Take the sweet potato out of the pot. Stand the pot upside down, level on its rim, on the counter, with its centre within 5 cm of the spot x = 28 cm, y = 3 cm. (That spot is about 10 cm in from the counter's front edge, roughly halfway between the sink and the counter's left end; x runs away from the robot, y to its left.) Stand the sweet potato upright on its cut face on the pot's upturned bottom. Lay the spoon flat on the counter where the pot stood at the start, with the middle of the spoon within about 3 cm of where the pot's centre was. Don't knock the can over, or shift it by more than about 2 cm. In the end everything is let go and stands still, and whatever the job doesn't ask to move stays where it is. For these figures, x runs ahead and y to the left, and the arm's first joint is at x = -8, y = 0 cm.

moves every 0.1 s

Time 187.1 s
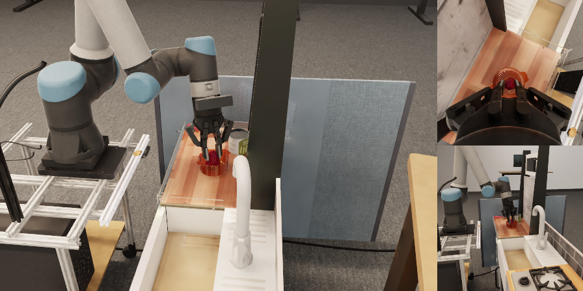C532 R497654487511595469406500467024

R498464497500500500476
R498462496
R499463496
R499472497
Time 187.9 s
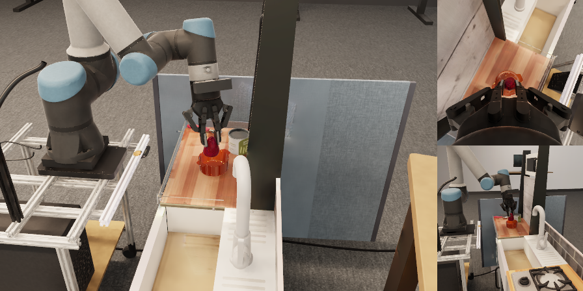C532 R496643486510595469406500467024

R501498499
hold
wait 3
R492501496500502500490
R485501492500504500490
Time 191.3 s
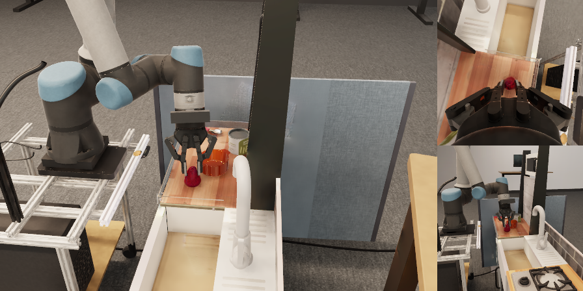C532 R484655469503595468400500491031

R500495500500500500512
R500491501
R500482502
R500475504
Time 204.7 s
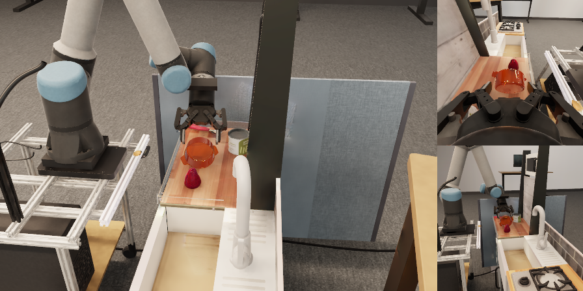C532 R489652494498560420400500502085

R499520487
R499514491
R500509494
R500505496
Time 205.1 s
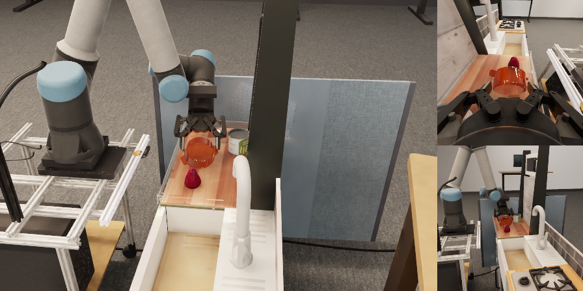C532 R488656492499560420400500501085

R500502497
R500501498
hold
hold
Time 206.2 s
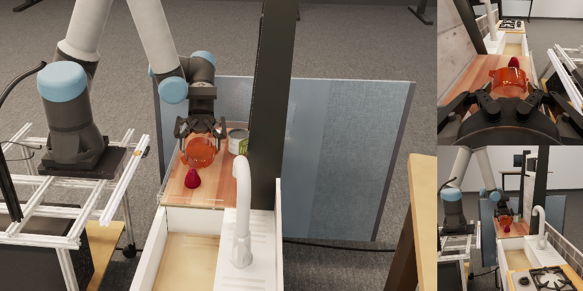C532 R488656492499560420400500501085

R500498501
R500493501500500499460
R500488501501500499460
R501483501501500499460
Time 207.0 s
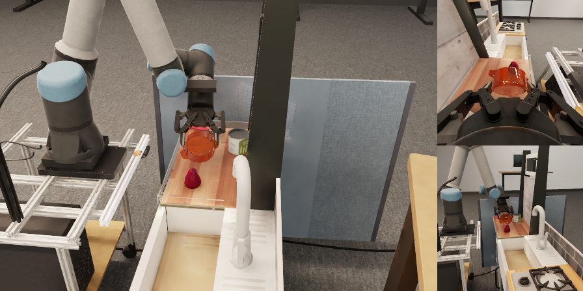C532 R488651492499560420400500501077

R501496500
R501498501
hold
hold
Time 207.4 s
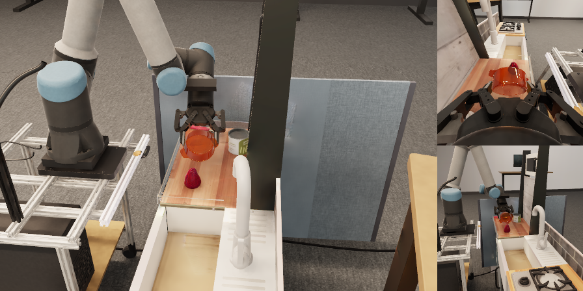C532 R488650492499560420400500501077

hold
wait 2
R500501501505500500490
R499502501510500500490
R499503502519500500490
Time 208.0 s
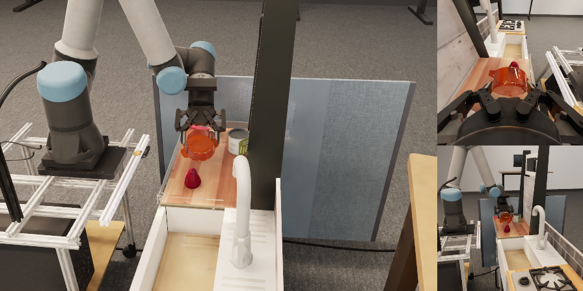C532 R489650492499563423400500501077

R499504503528499500490
R499505505539499500490
R499505507547499500490
R499505509553499499490
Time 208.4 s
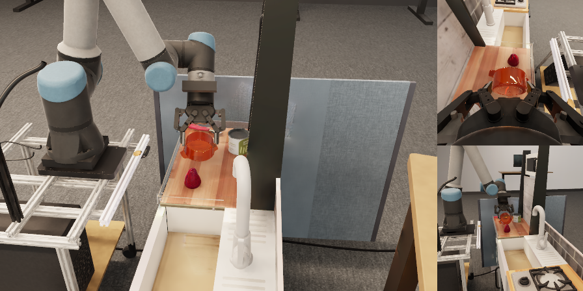C532 R488652493498583444400499502077

R499504510557499499490
R500503510559499498490
R500502511560499498490
R500501511560499497490
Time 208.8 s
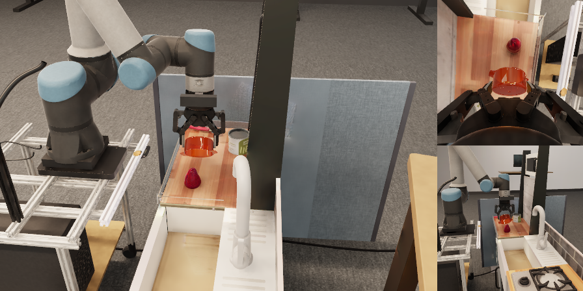C532 R488653495498599490400498500077

R500500511561500497490
R500500510558500497490
R501500508555501498490
R501503507548501498490
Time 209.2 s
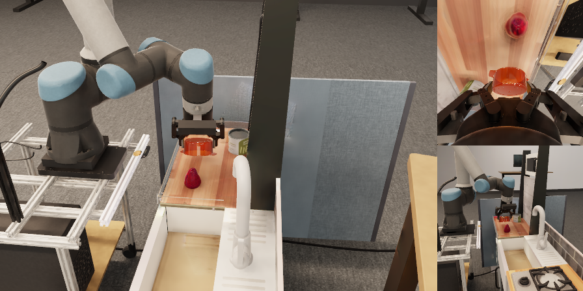C532 R487654498498592538400498499077

R501506505541501498490
R501511503530501499490
R500516502521501499490
R500517501512501499490
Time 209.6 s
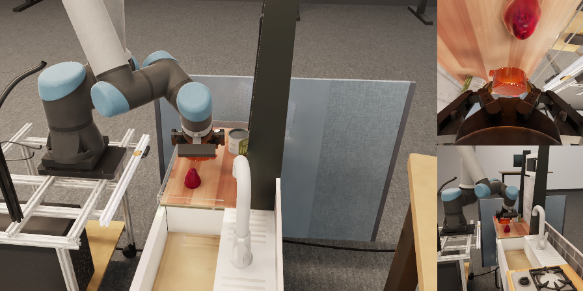C532 R488655499499579561400500499077

R500516501507500500490
R499512500503500500490
R499508500
R500505500
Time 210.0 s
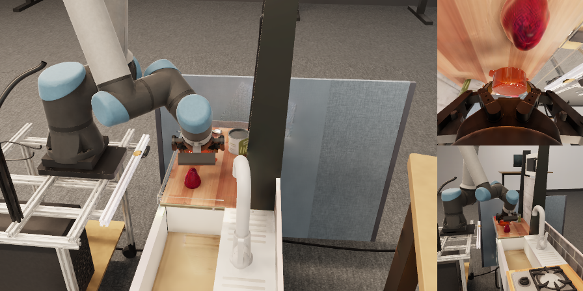C532 R488659499499576565400500499077

R500503500
R499502500
hold
hold
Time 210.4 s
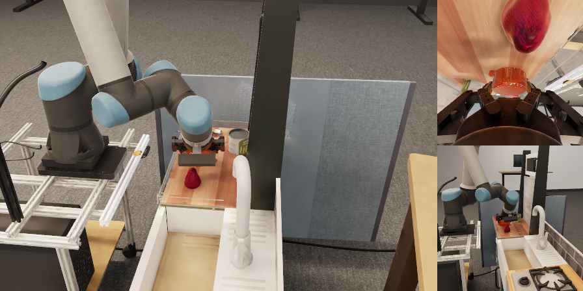C532 R488659499499576565400500499077

hold
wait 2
R500500500500500500514
R500500500500500500508
R500499500500500500508
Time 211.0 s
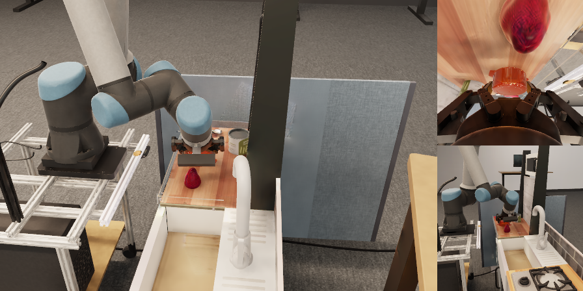C532 R487660499499576566400500499077

R500499500500500500508
R500494499500500500508
R500489498
R500479493499500500500
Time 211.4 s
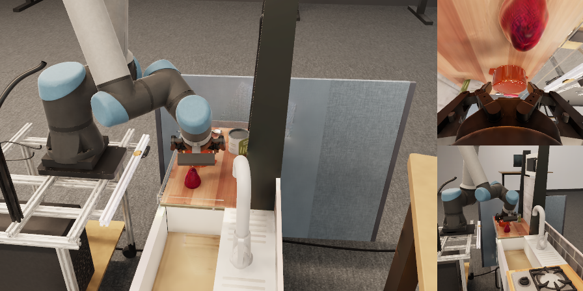C532 R487658499499575566400500499085

R500470488498499500500
R499466470488497499500
R497464453479494498500
R495469435468491497500
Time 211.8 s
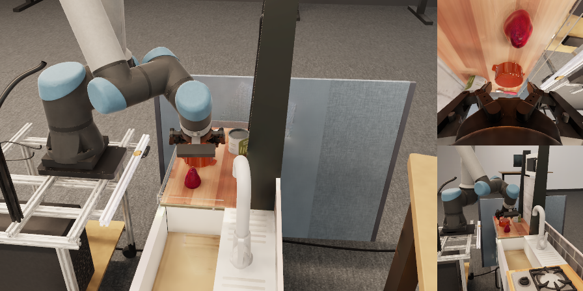C532 R487651493498580559400500497085

R493474423461489496500
R493482423460488496500
R493488427462489496500
R495498445471492497500
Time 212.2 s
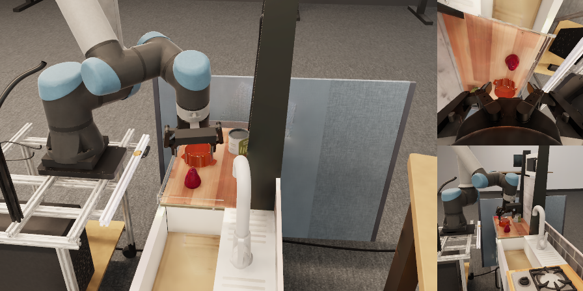C532 R485647475497595531401501487085

R497507463480494498500
R498508478488497499500
R499507489494498499500
R500505495497499500500
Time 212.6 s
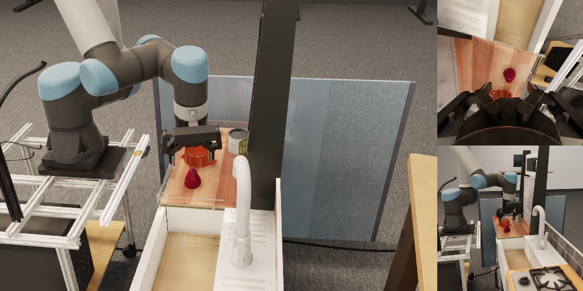C532 R484648468497598518401500484085

R500503498
hold
hold
hold
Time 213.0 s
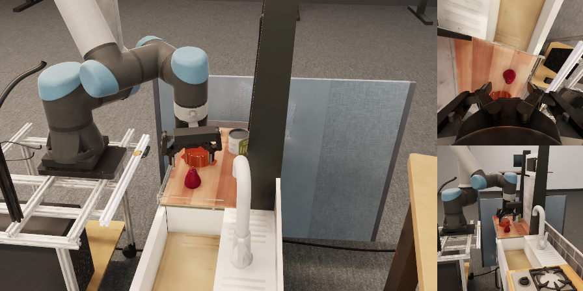C532 R484649468497598518401500483085

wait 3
R501507501
R501515501
R501521501
R501526501
R500524501
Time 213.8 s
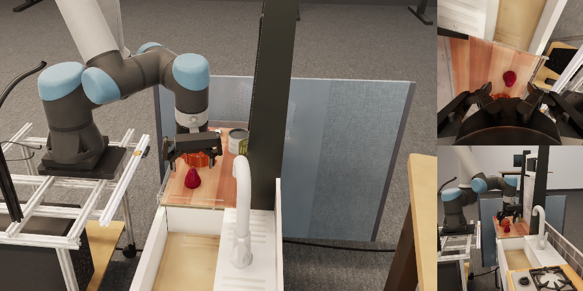C532 R484653468497598517401500483085

R500521501
R500514501
R500509501
R500504500
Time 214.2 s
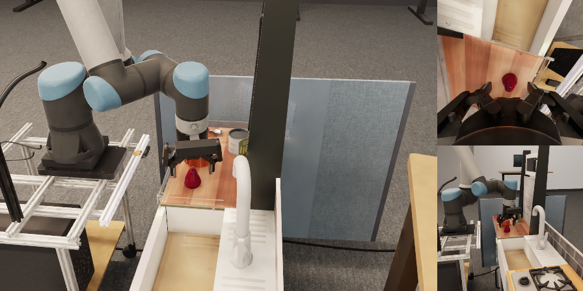C532 R484657468497598517401500483085

hold
hold
hold
hold
R500500500500500500460
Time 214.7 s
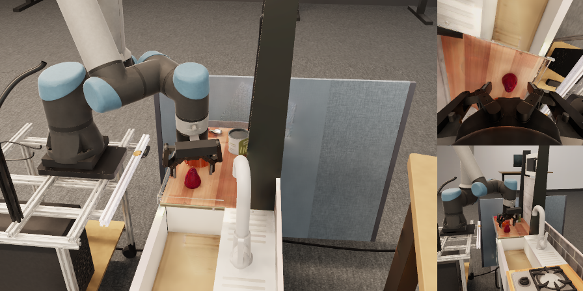C532 R484658468497598517401500483085

R500500500500500500460
R500500500500500500460
hold
R500500500500500500460
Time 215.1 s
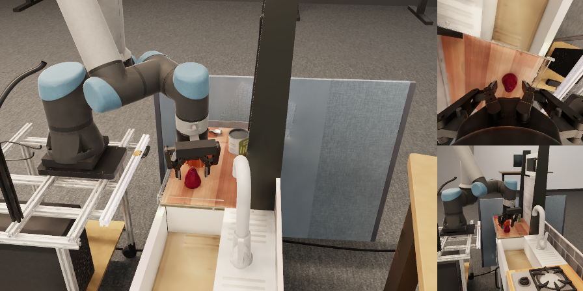C532 R484658468497598517401500483052

R500500500500500500460
R500499500500500500460
R500499500500500500460
R500498500500500500464
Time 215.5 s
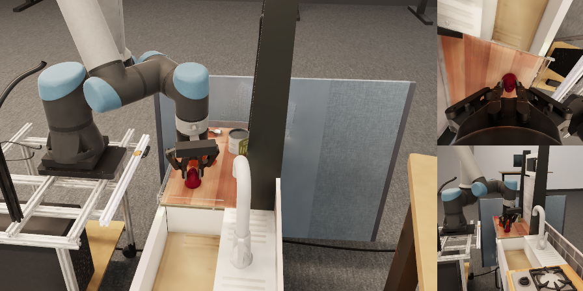C532 R484658468497598518401500483026

R500498500500500500474
R500492501500500500473
R501487502500500500473
R501475503
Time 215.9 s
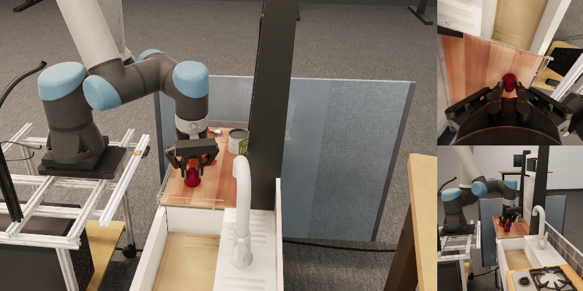C532 R484656469497598518401500483027

R502464505
R502462505
R502463505
R501473504
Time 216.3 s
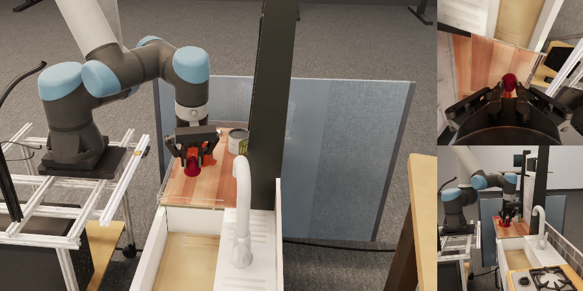C532 R484648470496598518401500483027

R501482503
R501489501
R501494501
R501496500
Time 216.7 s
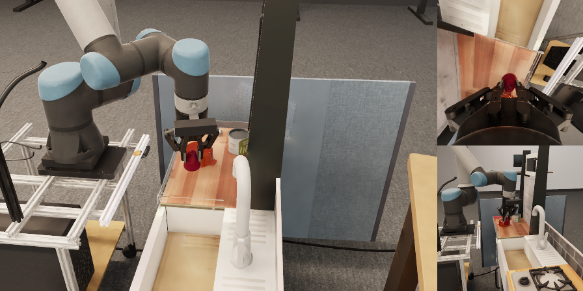C532 R484645470496598518401500483027

R501498500
hold
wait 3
R501500508500499500490
R502499516500497500490
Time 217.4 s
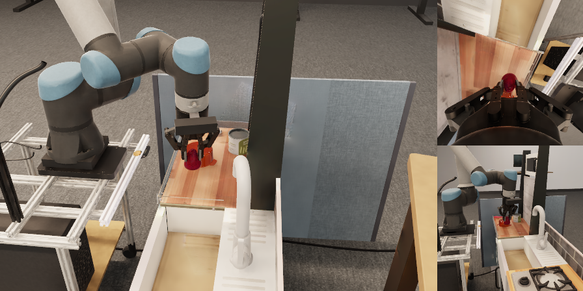C532 R485644471497598518401500483027

R504497531500495500490
R505495544500493500490
R505494558500490500490
R506494567500489500490
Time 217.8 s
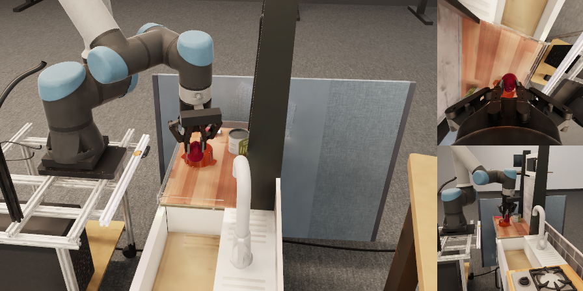C532 R486643480496598517403500477026

R505498565500489500490
R504503560500490500490
R502509544500493500490
R500514529500495500490
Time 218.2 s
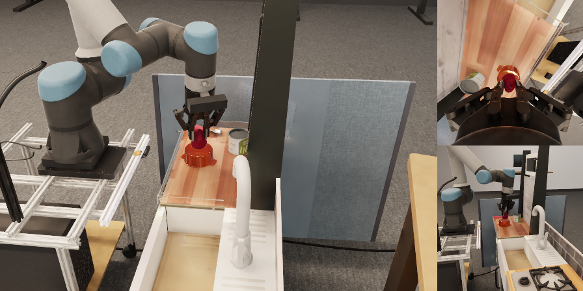C532 R488643493495599517405500470026

R499516517
R499515509
R498512504
R498508502
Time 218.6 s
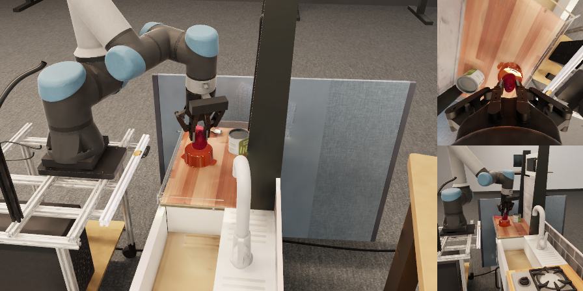C532 R488646497495599516405500468026

R498505501
R498504501
R498503501
R498502501
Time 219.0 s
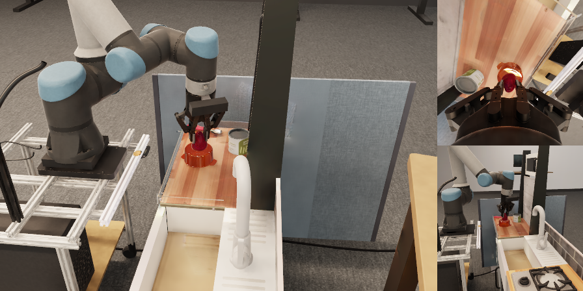C532 R488647497495599516405500468026

R499502501
hold
hold
hold
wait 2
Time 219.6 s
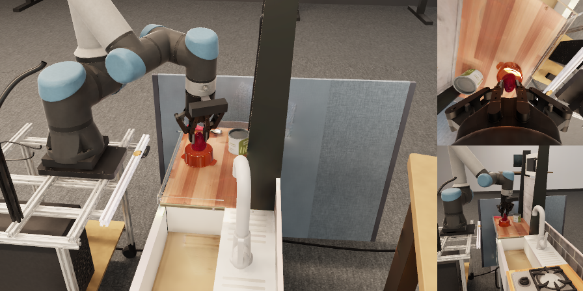C532 R488648497494598516405500468026

R500499500500500500514
R500499500500500500511
R500499500500500500511
R500499500500500500511
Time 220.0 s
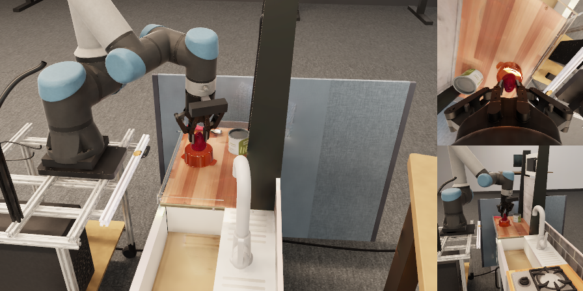C532 R487648497494598517405500468033

R500494499500500500510
R501489499
R501479499
R502470499501499500500
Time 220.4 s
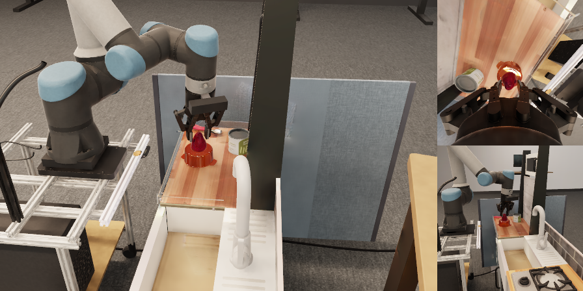C532 R487645497494598517405500467038

R505473516505491502500
R508479533510483503500
R511495555516473505500
R513509571520465507500
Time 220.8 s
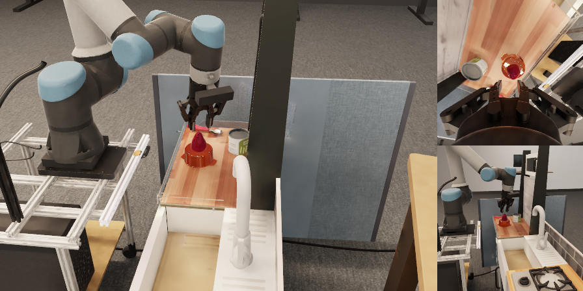C532 R489640504489597523410500456038

R514520579522462508500
R513527583522460508500
R511529575520464507500
R509529567518469506500
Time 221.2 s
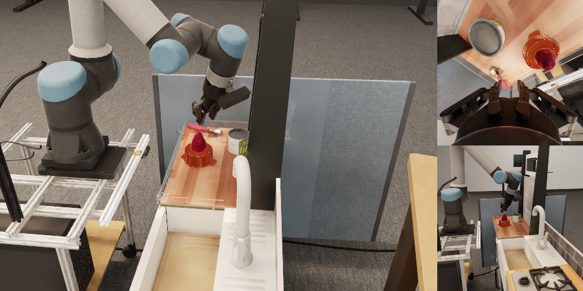C532 R492646523474591534428505431038

R506528550513477504500
R503526535509485503500
R501519521505491502500
R501513512503495501500
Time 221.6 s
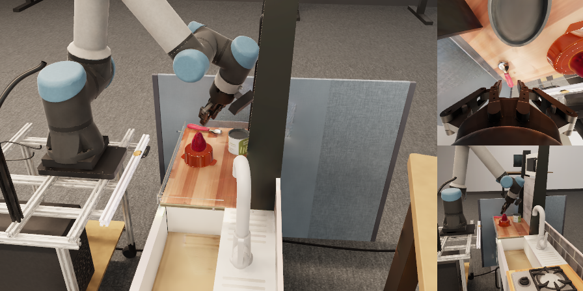C532 R493652533466586537439510421038

R501507506
R501504503
R501502501
hold
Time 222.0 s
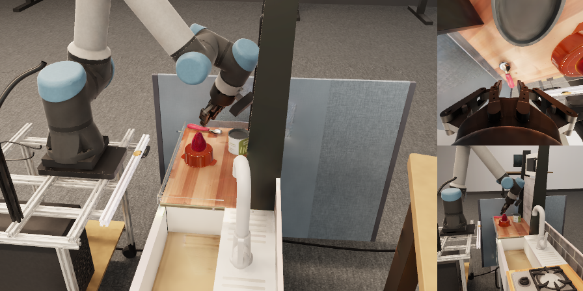C532 R493653534465586537441511420038

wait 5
R499506501
R497512502500502500500
R496517503
R495520504500503500500
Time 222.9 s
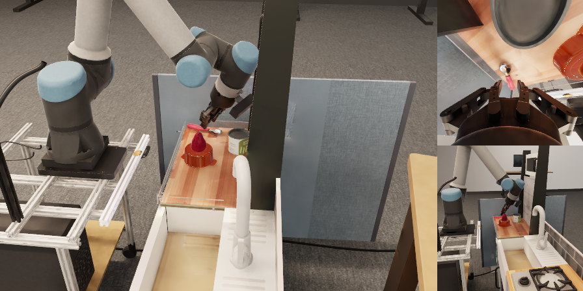C532 R493655534466586538440511421038

R495519504500503500500
R495517504
R495512503
R496508502
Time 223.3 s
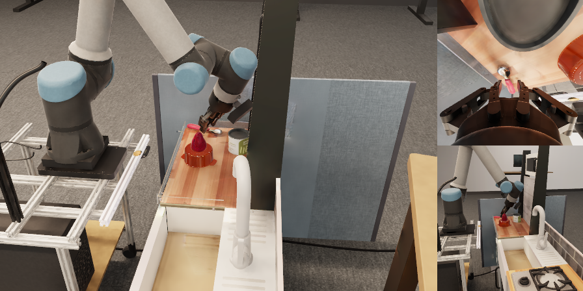C532 R493659535467586538439511422038

R497504501
R497502501
R498501501
R498501501
